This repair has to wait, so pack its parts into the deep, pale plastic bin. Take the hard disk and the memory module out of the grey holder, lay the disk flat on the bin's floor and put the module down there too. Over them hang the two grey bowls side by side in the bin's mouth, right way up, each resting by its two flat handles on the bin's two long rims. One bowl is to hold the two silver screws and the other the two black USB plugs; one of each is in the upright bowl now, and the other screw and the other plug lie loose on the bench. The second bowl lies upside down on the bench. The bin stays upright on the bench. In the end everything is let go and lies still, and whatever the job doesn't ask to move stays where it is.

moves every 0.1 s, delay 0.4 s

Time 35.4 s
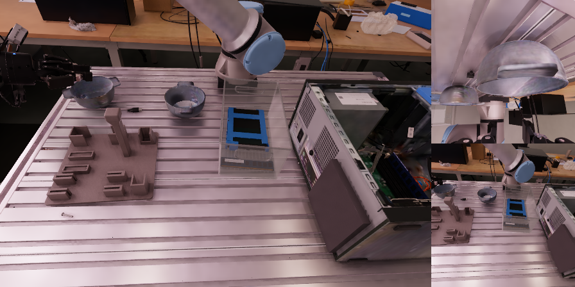C546 R418590398581539544454495589036

R524509494488506530500
R524509494488506530500
R524509494488505530500
R524508494488505530500
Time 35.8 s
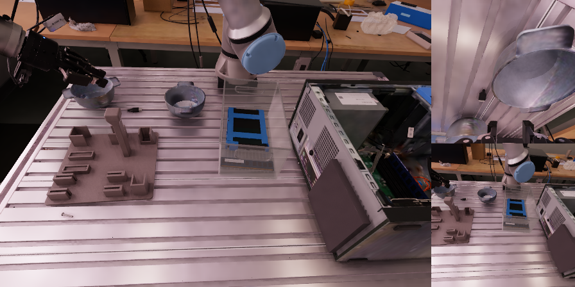C546 R428593396561573530463493592036

R522508494488505529500
R522509495488506528500
R516515496492504520500
R511520497495503514500
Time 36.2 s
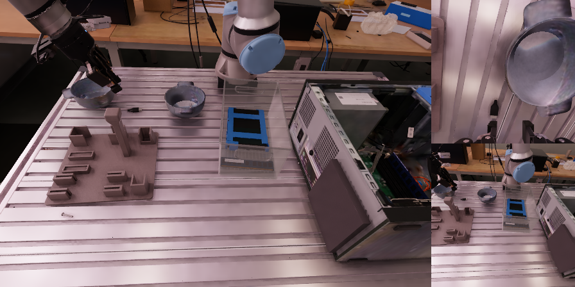C546 R436597394530595514471495596036

R504522498498501506500
R503520500499501503500
R500511500
R500505500
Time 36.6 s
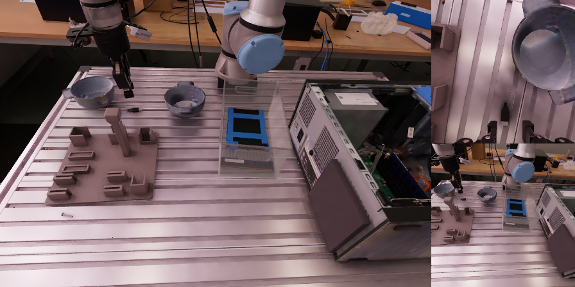C546 R443602392503600501477499597036

hold
hold
R501511500500501500500
R503522500499503500500
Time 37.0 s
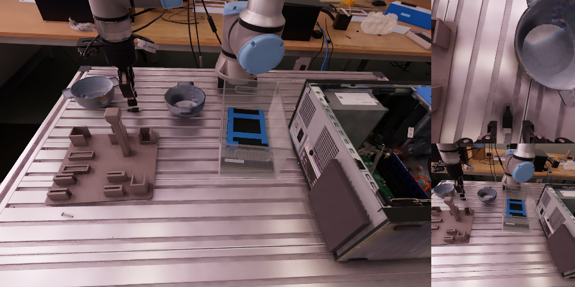C546 R443606392500600501478499598036

R503526500
R502522500
R500513500500500499464
R501507500500500499464
R500501500500500500464
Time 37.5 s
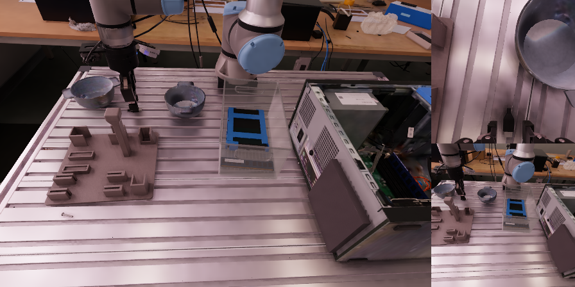C546 R444612392500600500480500598036

R500500500500500500479
R500500500500500500485
R500500500500500500485
R500500500500500500485
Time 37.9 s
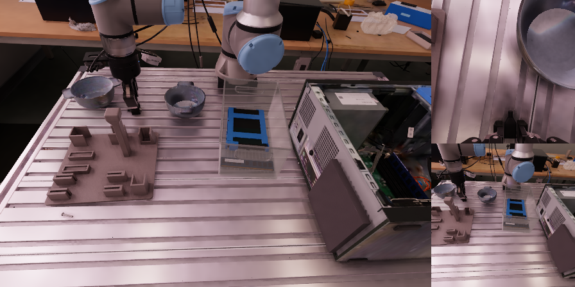C546 R444615392500600500480500598015

hold
R500489500
R500478500
R495460501
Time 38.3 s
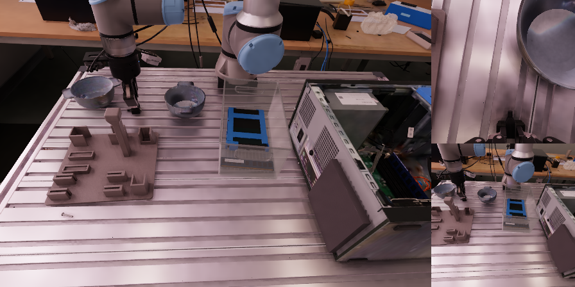C546 R444615392500600500480500598015

R491451503501500501490
R477453508503501501490
R468463511504501501490
R452481517505502501490
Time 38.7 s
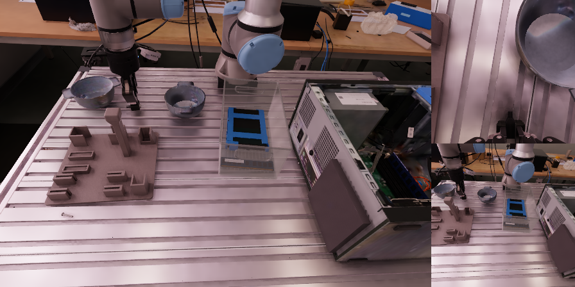C546 R444609392501600500480500598015

R444492520506503501490
R442503522506503501490
R446505519506503501490
R463518514504501501490
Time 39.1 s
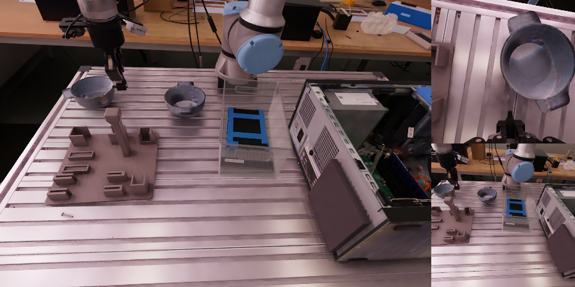C546 R433594396499600504482496598015

R476529508
R492540504
R497542501
R501535501
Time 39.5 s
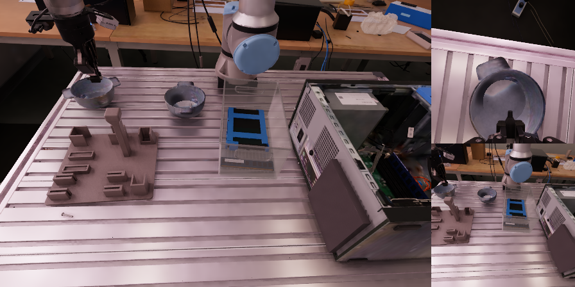C546 R413596403498599511485488598015

R500525500
R500511500501501500514
R500504500501501500511
R500500500500500500511
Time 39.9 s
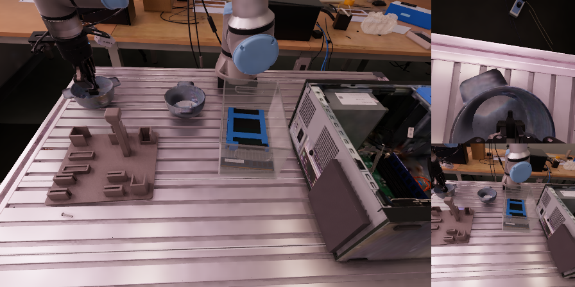C546 R411611404498599512485488598015

R500500500500500500505
hold
hold
hold
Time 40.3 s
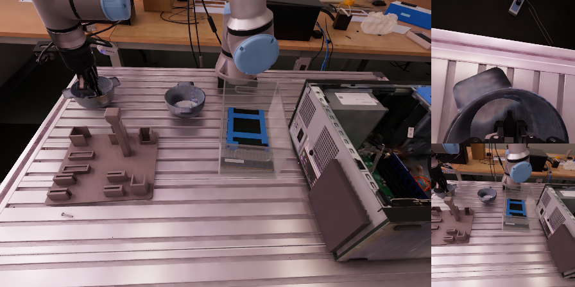C546 R411613404498599513486487598027

hold
R500488500
R500476500
R501459500
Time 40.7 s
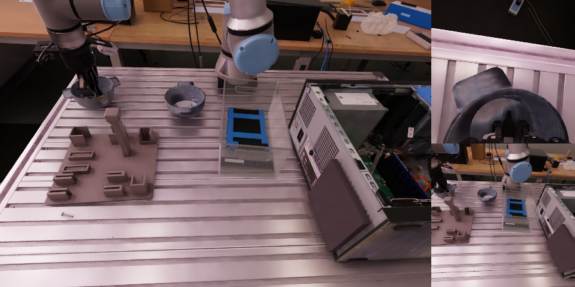C546 R411613404498599513486487598026

R502453499
R516462497498500500500
R530476495497500500500
R553491491495501501500
R565496489495501501500
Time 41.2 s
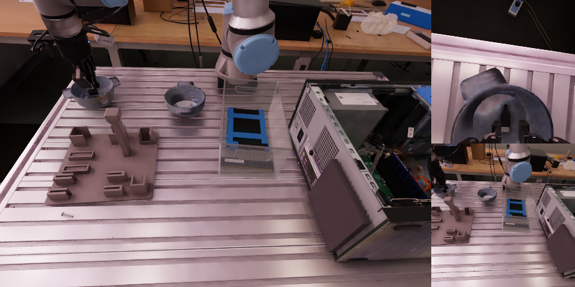C546 R412601404498599513486487598026

R573500487494501501500
R573499488494501501500
R574499488493501501500
R574499488493501500500
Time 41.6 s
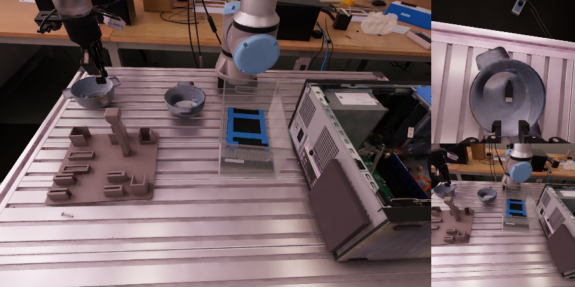C546 R428595401498600507487492599026

R573500488494501500500
R570500488495501500500
R557502490495501501500
R545504492496501501500
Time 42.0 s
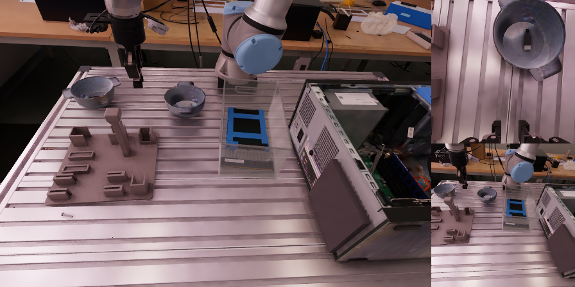C546 R455595396497600499487501599026

R525509496
R514513498
R503510500
R502504500
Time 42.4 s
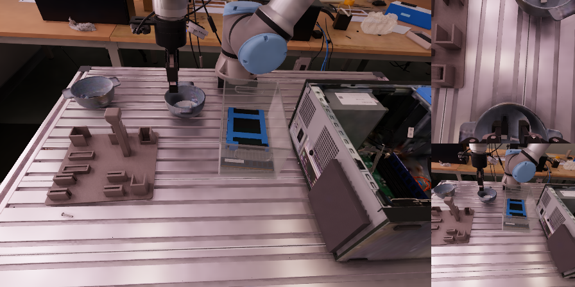C546 R477596393497600493489507599026

hold
hold
hold
hold
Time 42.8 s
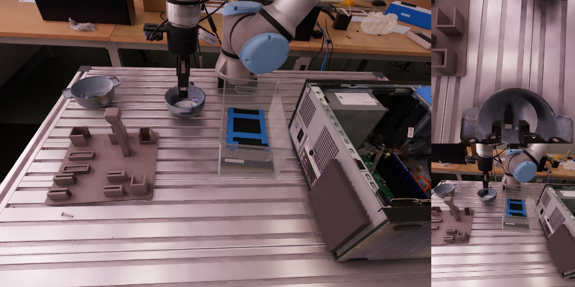C546 R481599392496600492489507599026

R500511499499501499500
R500521498499503499500
R501533499499503499500
R501535499
R501531500
R501523500
R501512501500501499474
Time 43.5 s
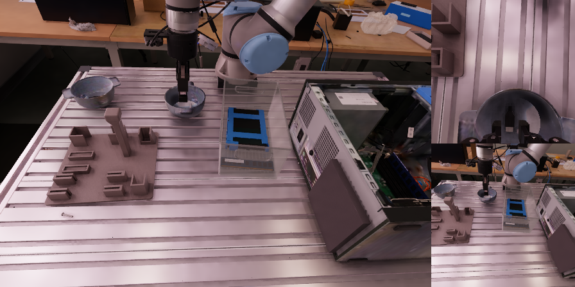C546 R480605392497600491492508599026

R501506501500501499474
R501501500500501500475
R501501500500500500485
R501501500500500500486
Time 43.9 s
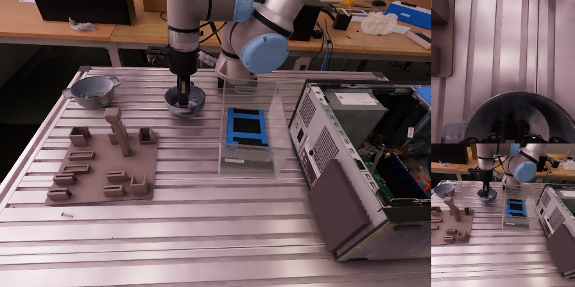C546 R481614392497600491492508599026

R501501500500500500486
hold
hold
R501490500
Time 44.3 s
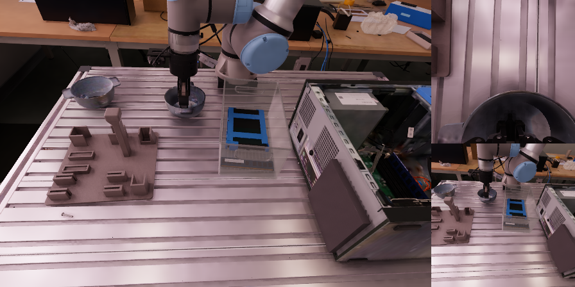C546 R481614392497600491492509599015

R501479500
R499461500
R498453500
R488459501
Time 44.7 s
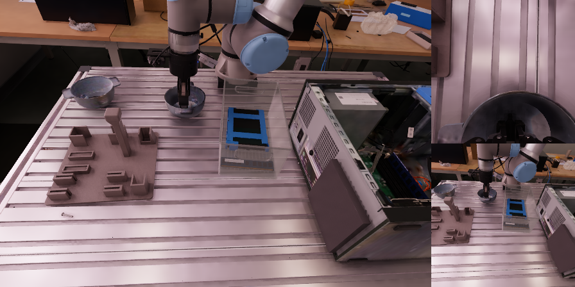C546 R481614392497600491493508599015

R478471502500499500490
R458487505500498499490
R444494506
R432500507499498499490
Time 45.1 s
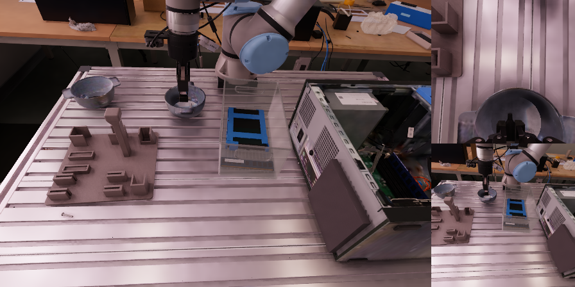C546 R480599392497600491493508599015

R431500507499498499490
R429500508498497499490
R430500508
R429499508499498499490
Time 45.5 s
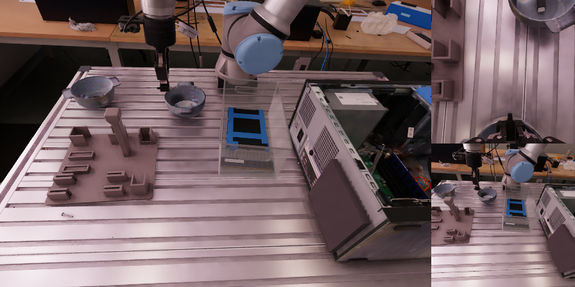C546 R462595394498600491491509599015

R430499507499498498490
R437500507
R445502506499498499490
R462514504
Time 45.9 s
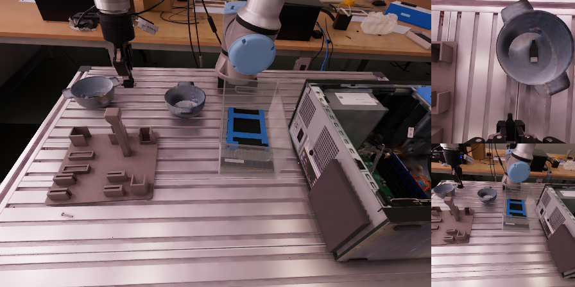C546 R436595397500599489488511599015

R474525502
R490535501
R497539501
R501532500
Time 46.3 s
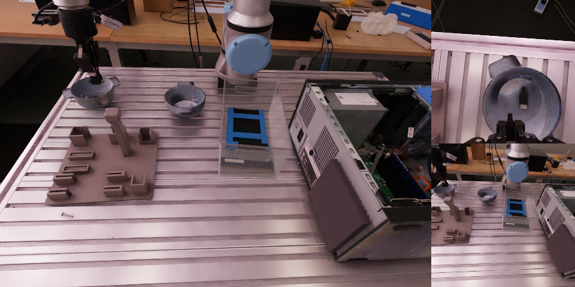C546 R415596399502599488486512598015

R500524500
R500510500500500500514
R501504500500500500512
R500499499500500500512
